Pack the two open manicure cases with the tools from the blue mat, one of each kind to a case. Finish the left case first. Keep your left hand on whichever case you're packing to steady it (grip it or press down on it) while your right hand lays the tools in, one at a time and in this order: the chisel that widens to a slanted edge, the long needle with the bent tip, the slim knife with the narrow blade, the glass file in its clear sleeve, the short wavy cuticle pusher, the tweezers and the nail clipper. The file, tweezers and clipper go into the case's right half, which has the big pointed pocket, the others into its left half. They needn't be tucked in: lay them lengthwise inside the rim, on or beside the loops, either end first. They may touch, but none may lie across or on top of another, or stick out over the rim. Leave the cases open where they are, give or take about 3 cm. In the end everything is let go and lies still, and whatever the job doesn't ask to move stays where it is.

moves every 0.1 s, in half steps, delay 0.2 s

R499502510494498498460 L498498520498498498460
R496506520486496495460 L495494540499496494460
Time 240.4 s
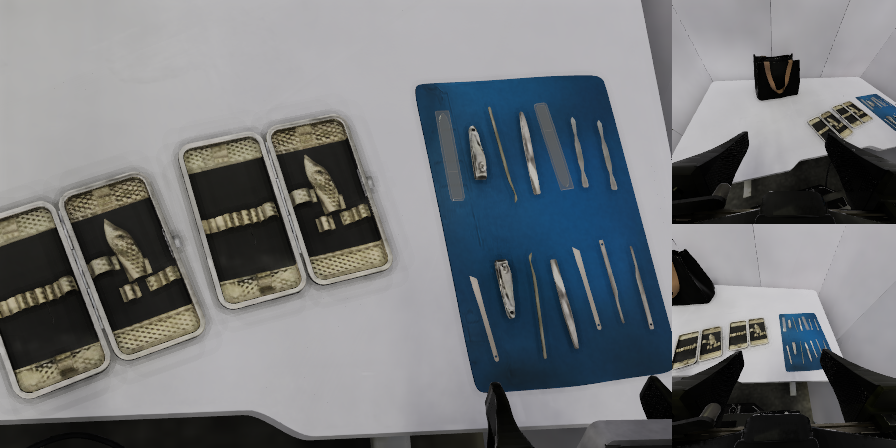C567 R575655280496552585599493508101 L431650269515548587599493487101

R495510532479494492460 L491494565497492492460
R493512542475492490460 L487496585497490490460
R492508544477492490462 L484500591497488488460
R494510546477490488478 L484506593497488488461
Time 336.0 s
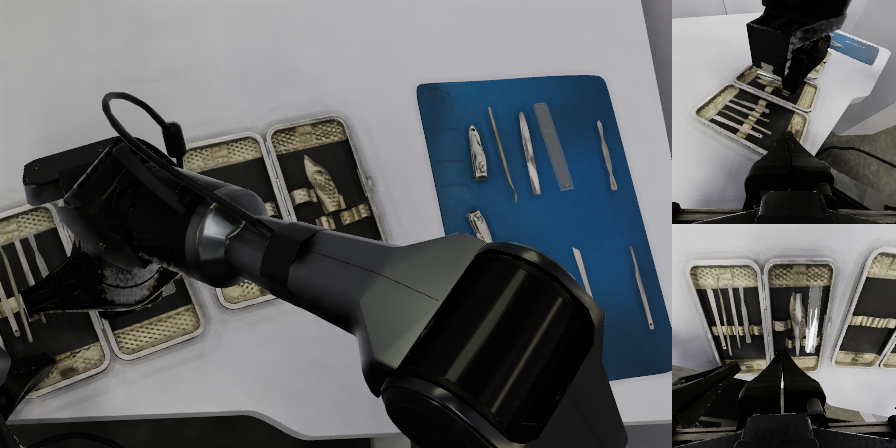C567 R502707304501600501591499542000 L489710291559560554573488432000

L489518493493498507500
L489518493495498508500
L489518493493500507500
L489516493493500507500
L489518493493498507500
R508490503500500500520 L489518493493498507500
R518480505500500500520 L489518493495498508500
R545478512500500500513 L489518493493500507500
R571480516 L489518493493500507500
R589492519 L489518493493498507500
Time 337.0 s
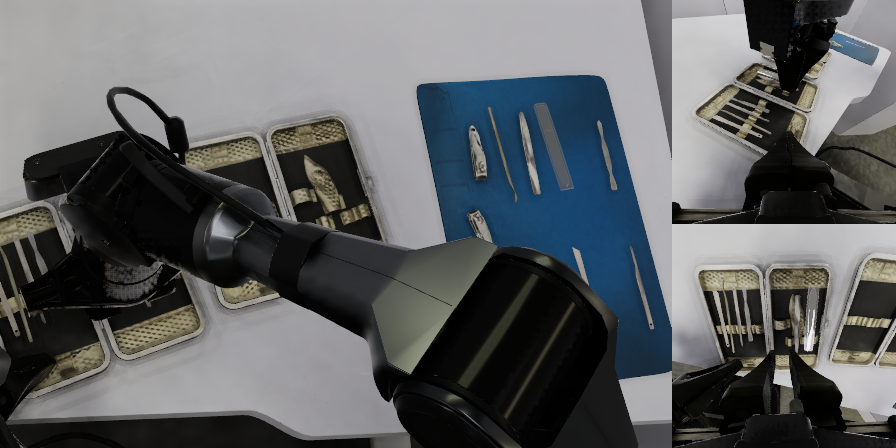C567 R503704304499600502591500542019 L489710291559560554573488432000

R593500522 L489518493493498507500
R590504524 L489518493495498508500
R588506525500502500500 L489518493493498507500
R586506527 L489518493493500507500
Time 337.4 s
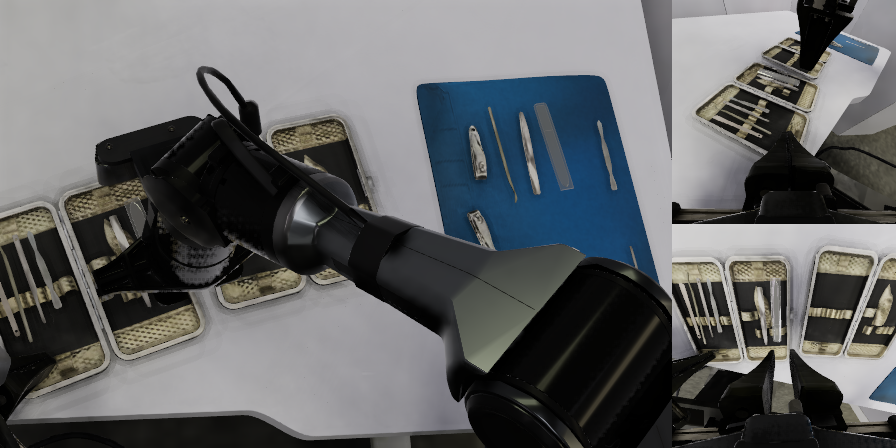C567 R516701307501600501591499541019 L489710291559560554573488432000

R584506527 L489518493493500507500
R586506525 L489518493493498507500
R586504525 L489518493495498508500
R586504523 L489518493493498507500
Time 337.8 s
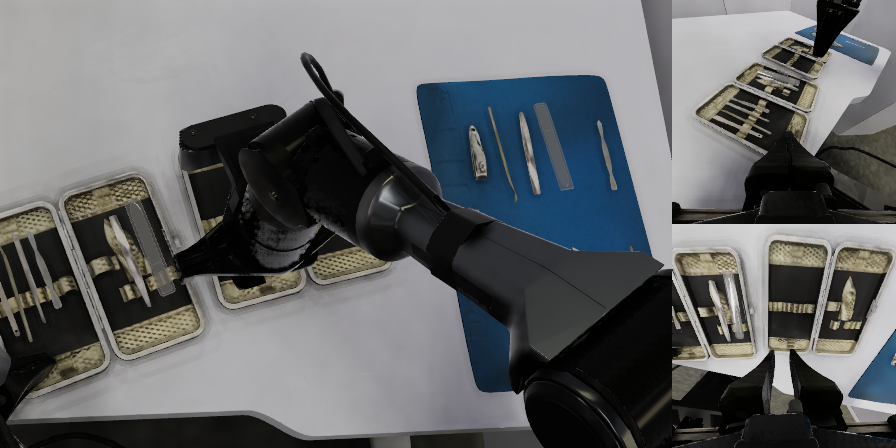C567 R530701311501600501592499540019 L489710291559560554573488432000

R586506523500500500500 L489518493493500507500
R586506523 L489518493493498507500
R584506523 L489518493495498508500
R584504523502502502500 L488518495495498508500
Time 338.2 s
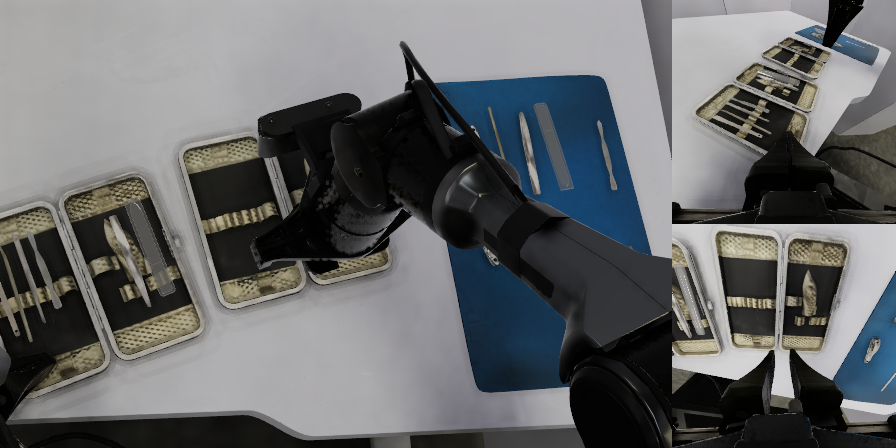C567 R544701315501600500592499540019 L489710291559560554573488432000

R586504523 L489518493493500507500
R585506521 L489518493493500507500
R585508521 L489518493493500507500
R581510521 L489518493495498508500
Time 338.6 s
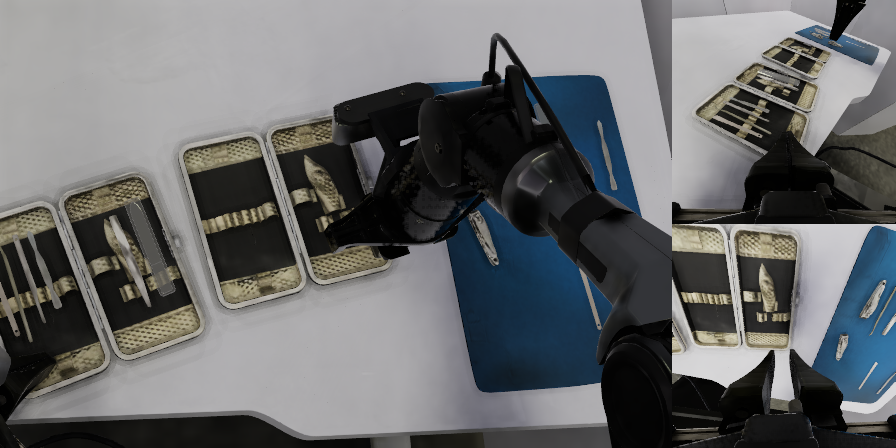C567 R559701320501600501592499539019 L489710291559560554573488432000

R575510520 L489518493495498508500
R553510518500502502500 L489516493493498507500
R543512518 L489518493493500507500
R537514517 L489518493493500507500
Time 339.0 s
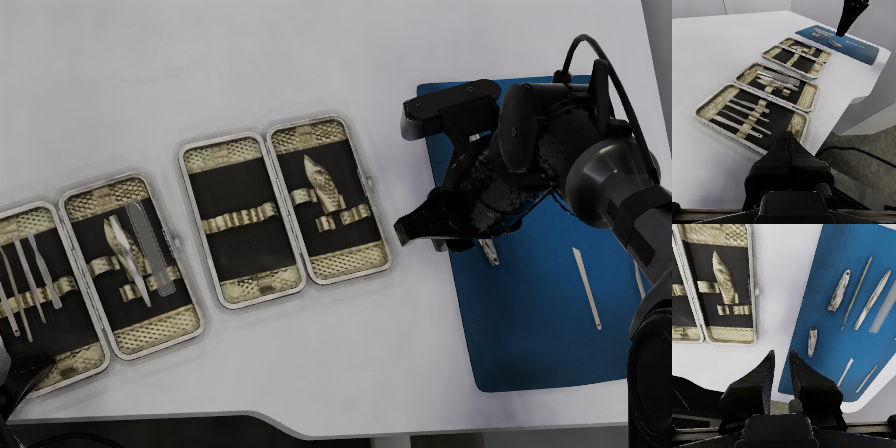C567 R572702322501600501592499539019 L489710291559560554573488432000

R535516515 L489518493493498507500
R529514514 L489518493495498508500
R523512512 L489518493493498507500
R517510511 L489518493493500507500
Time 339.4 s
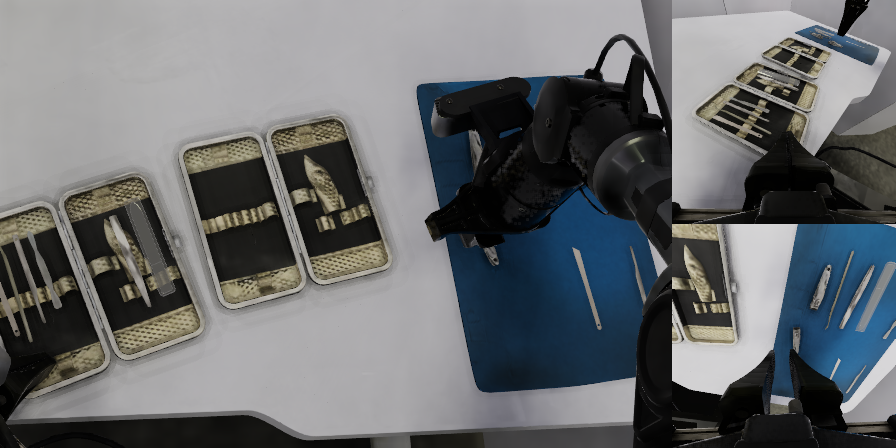C567 R578703324501600500592499539019 L489710291559560554573488432000

R515512511 L489518493493500507500
R513516509 L489518493493498507500
R513518509 L489518493495498508500
R511518509 L489518493493498507500
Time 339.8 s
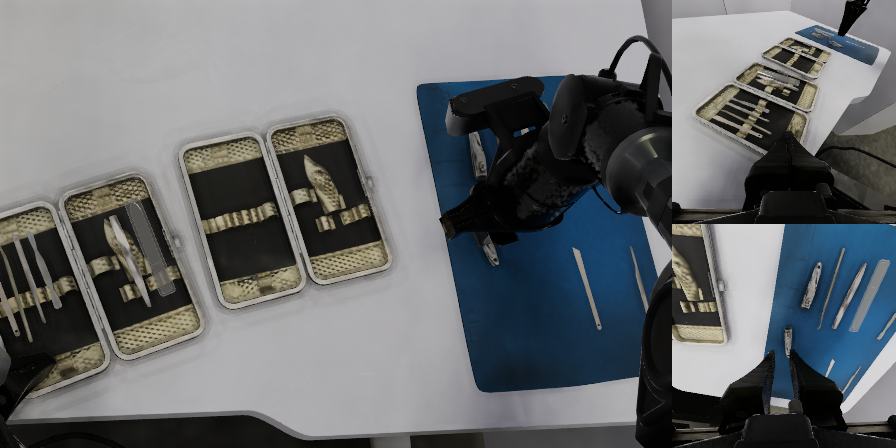C567 R581704325501600500592499539019 L489710291559560554573488432000

R507514509 L489518493493500507500
R503510506 L489518493495500508500
R501508506 L489518493493498507500
R501508506 L489518493493498507500
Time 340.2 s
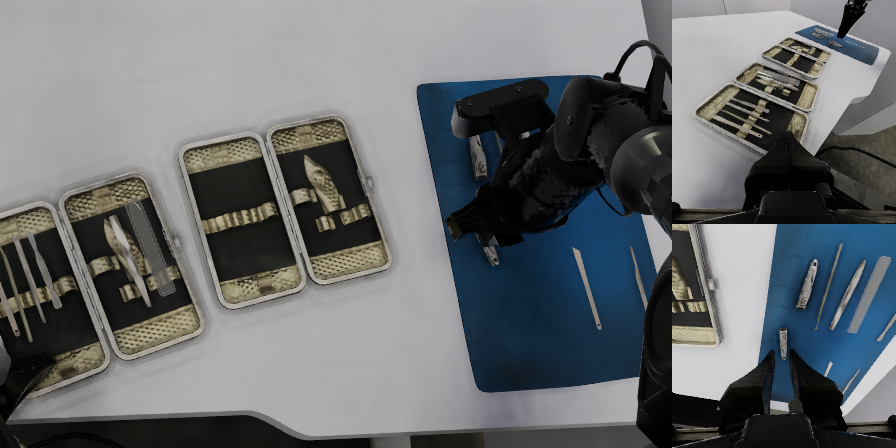C567 R583705325501600500592499540019 L489710291559560554573488432000

R501508506 L489518493495498508500
R499508506 L489518493493500507500
R500506504 L489516493493500507500
L489518493493500507500
L489518493493498507500
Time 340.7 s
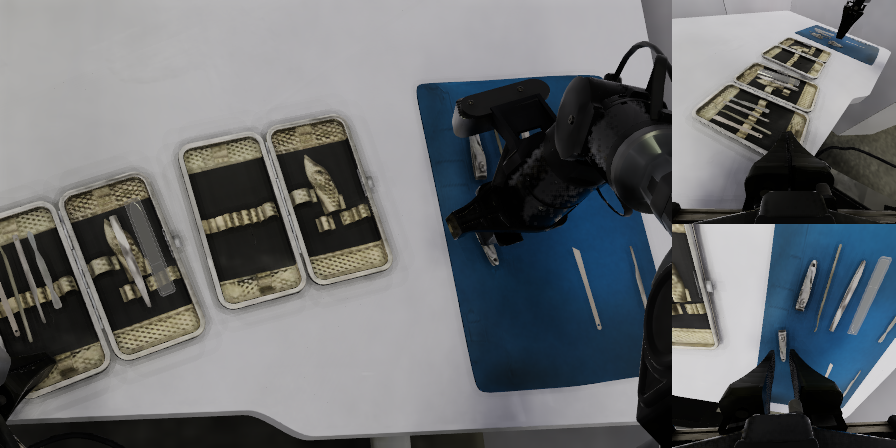C567 R583706326500600500592500539019 L489710291559560554573488432000

L489518493493498507500
L489518493495500508500
L489518493493500507500
L489518493493498507500
R500516504500498498500 L489518493495498508500
R497532508500494498500 L489518493493498507500
R497536508500494498500 L489518493493500507500
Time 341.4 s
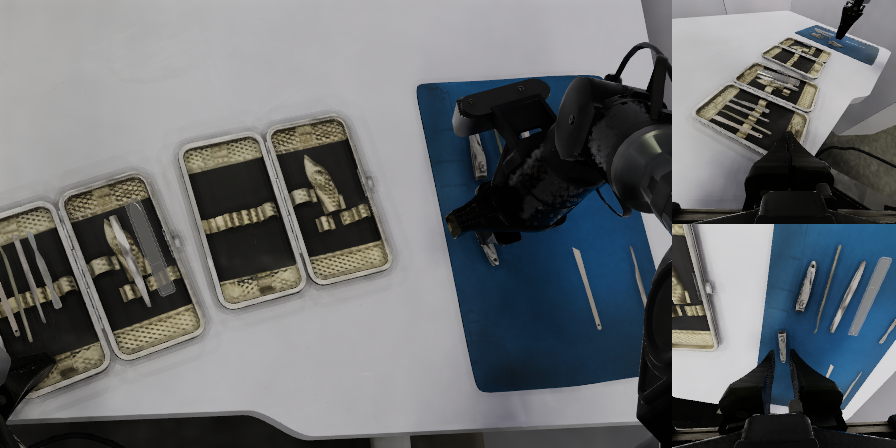C567 R583707326500600501592500539019 L489710291559560554573488432000

R498534504 L489518493493500507500
R498520498 L489518493493500507500
R499512494 L489518493493498507500
R497506490 L489518493493498507500
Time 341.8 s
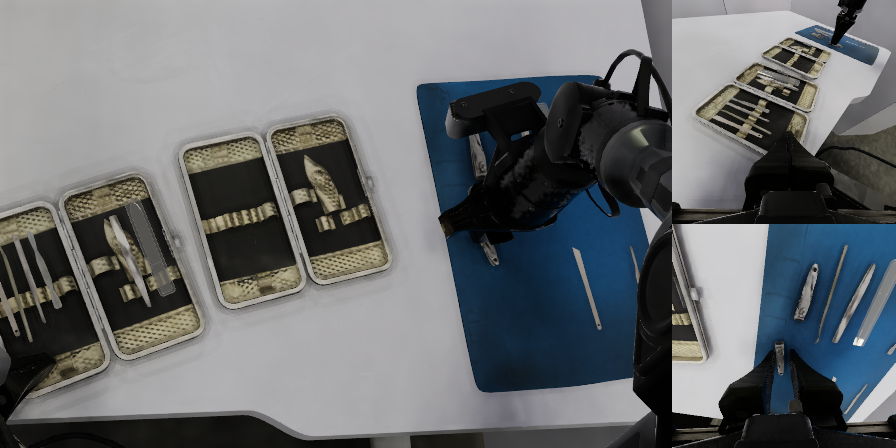C567 R583712328500600502592500539019 L489710291559560554573488432000

R497504490 L489518493493500507500
R497504490 L489518493493500507500
R497504490 L491518493493500507500
R499504492498496500481 L489518493495498508500
R499504494498498500481 L489518493495498508500
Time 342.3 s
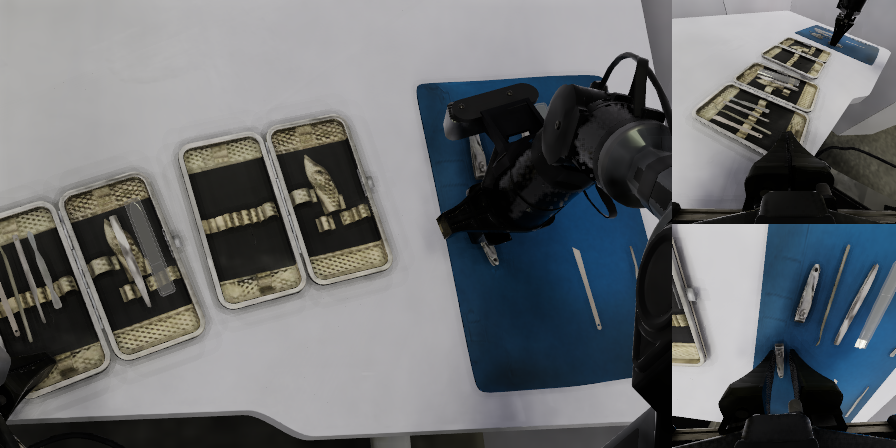C567 R583712328500600502592500539019 L489710291559560554573488432000

R500504496498498500491 L489518493493498507500
R500502496498500500491 L489518493493500507500
R500494496500500500491 L489518493493498507500
R500484496 L489518493495498508500
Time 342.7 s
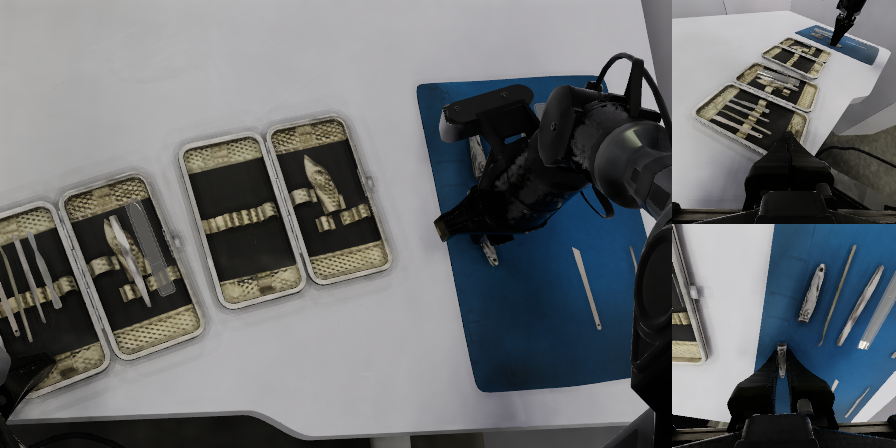C567 R582712328500600502591500541010 L489710291559560554573488432000

R495470494 L489518493495498508500
R486454495 L489518493493500507500
R463448491 L489518493493500507500
R441448487 L489518493495498508500
R423462482 L489518493495498508500
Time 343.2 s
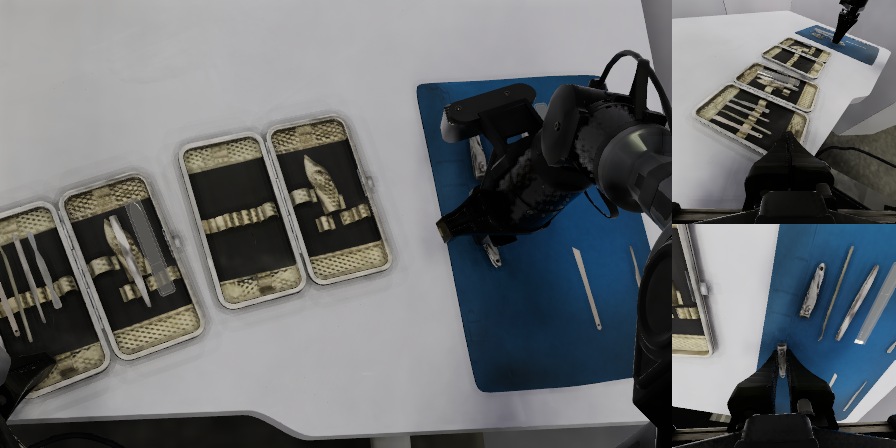C567 R581709326500600501591499542010 L489710291559560554573488432000

R418476477 L489518493493500507500
R416486475 L489518493493500507500
R416488475 L489518493493498507500
R416490477 L489518493495498508500
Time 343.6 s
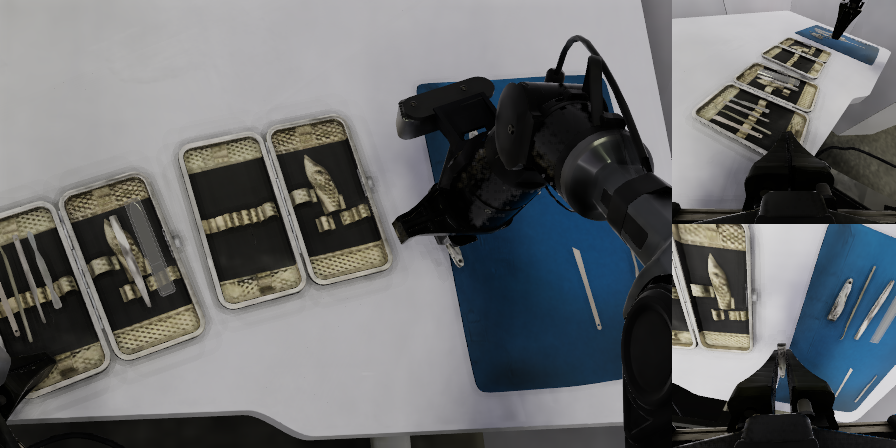C567 R569705323500600502590499543010 L489710291559560554573488432000

R416490477500504502491 L489518493495498508500
R416490477 L489518493493500507500
R414490477 L489516493493500507500
R414490477 L489518493493498507500
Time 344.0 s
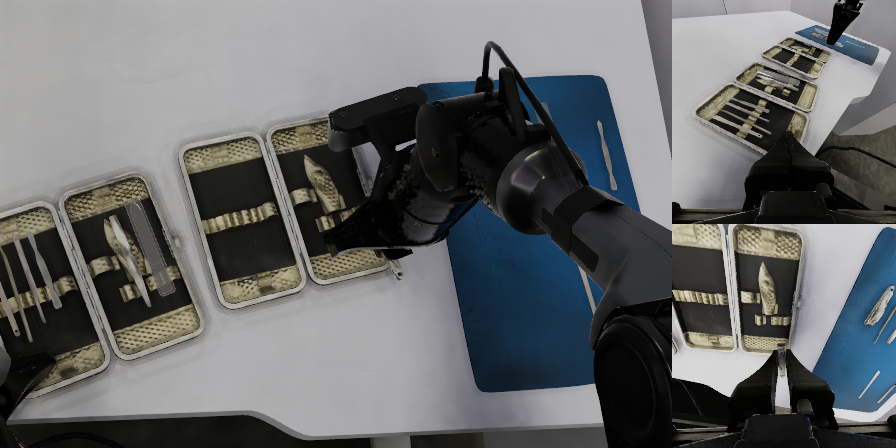C567 R555704319500600501590499543010 L489710291559560554573488432000

R414490477 L489518493493498507500
R411490481 L489518493495498508500
R411490483 L489518493493500507500
R411490483 L489518493493500507500
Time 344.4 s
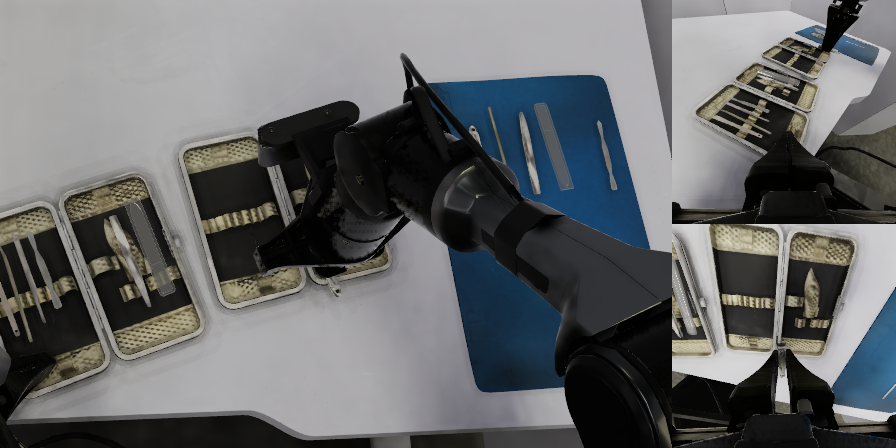C567 R542704314500600501590499543010 L489710291559560554573488432000

R411490481 L489518493493498507500
R411490481500502500491 L489518493495498508500
R411492481 L489518493493498507500
R413494481 L489518493493500507500
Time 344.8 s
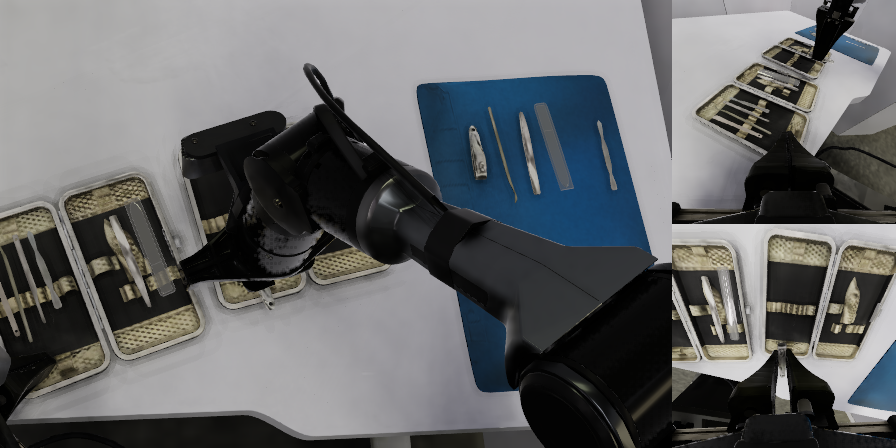C567 R528704311500600501590499543010 L489710291559560554573488432000

R419494481 L489518493493500507500
R439494487 L489518493495498508500
R449494490 L489518493495498508500
R454496492 L488518495493498507500
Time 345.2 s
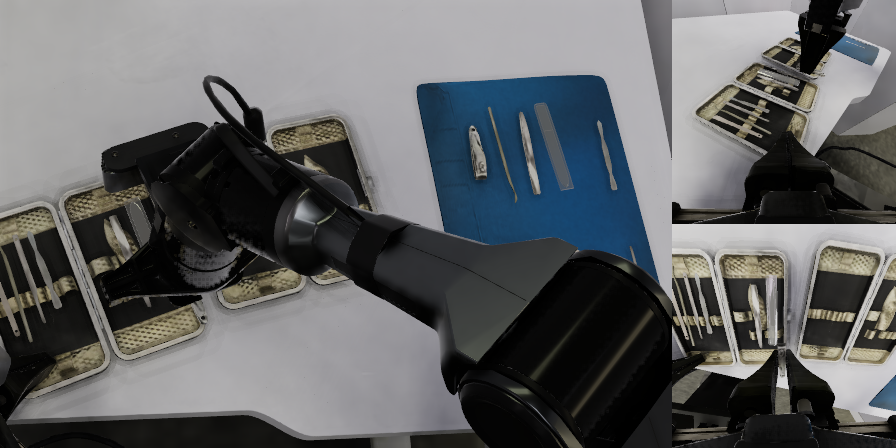C567 R514705307501600501590499543010 L489710291559560554573488432000

R458496493 L489518493493500507500
R464494495 L489518493493498507500
R470494497 L489518493493500507500
R474492498 L489518493493498507500
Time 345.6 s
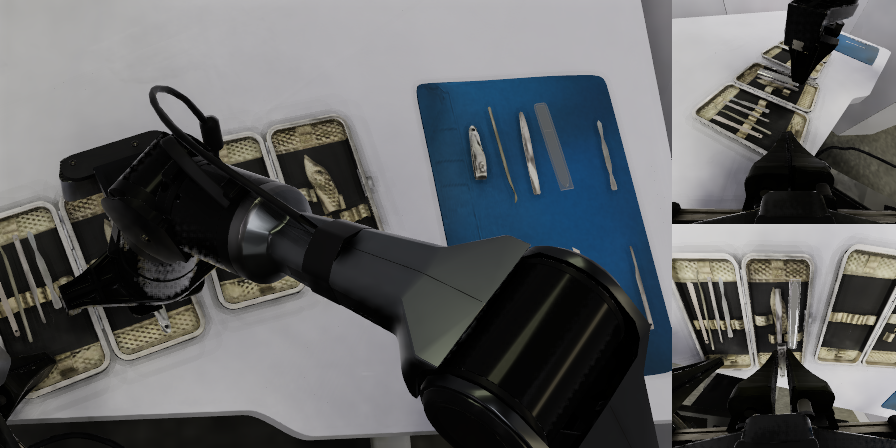C567 R508706305501600501590499543010 L489710291559560554573488432000

R476494498 L489518493493500507500
R478496498 L489518493495498508500
R478498500 L489518493493500507500
R480498500 L489518493493498507500
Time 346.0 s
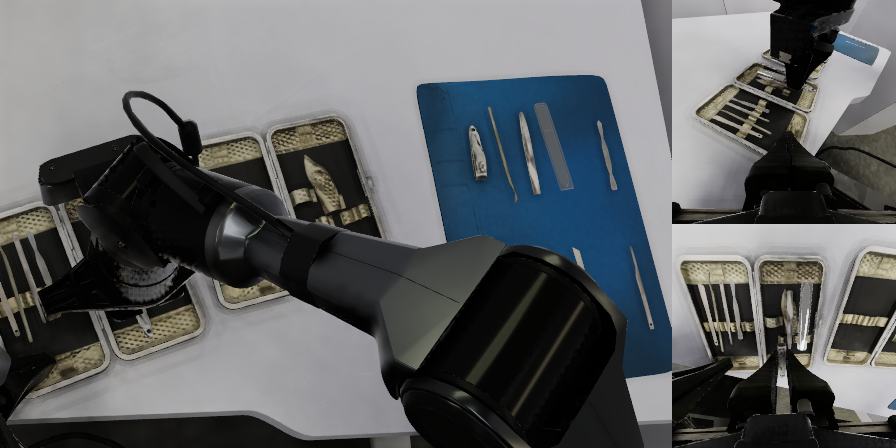C567 R505706304501600501590498543010 L489710291559560554573488432000

R484496501 L489518493493500507500
R488492503 L489518493493498507500
R490490505 L489518493493500507500
R490490505 L489518493493498507500
